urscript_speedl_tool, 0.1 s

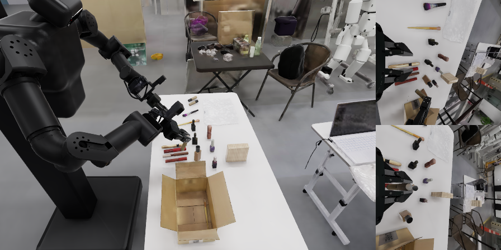R -6 693 736, 71 67 19, 22 4 -97, 18. L -107 694 917, 68 68 -26, 3 -38 -92, 32. Camera 860, 0 64 77, 100 0 0

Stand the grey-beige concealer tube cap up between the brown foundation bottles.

speedl(in_tool([-0.004, 0.103, 0.097, -0.39, 0.61, 0.12]), a=5) # right
rq_move(255) # right
speedl(in_tool([0.045, -0.127, 0.034, 0.28, -0.02, -0.13]), a=5) # left
rq_move(177) # left
